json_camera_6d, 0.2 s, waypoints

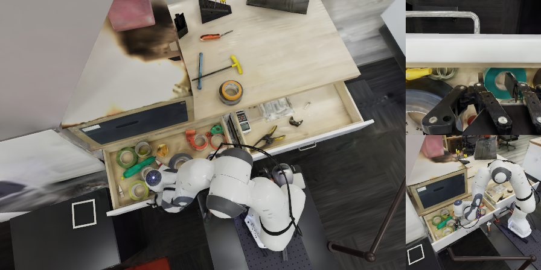R -211 286 1350, -1 32 95, -96 27 -10, 39. Camera 1269, 0 -29 -96
{"arm": {"position": [-0.211, 0.286, 1.350], "rotation": [0.288, 0.909, -0.300, -0.958, 0.271, -0.099], "gripper": 0.039}}

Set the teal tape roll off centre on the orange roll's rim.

{"arm": {"position": [-0.213, 0.279, 1.350], "rotation": [0.286, 0.916, -0.282, -0.958, 0.271, -0.091], "gripper": 0.038}}
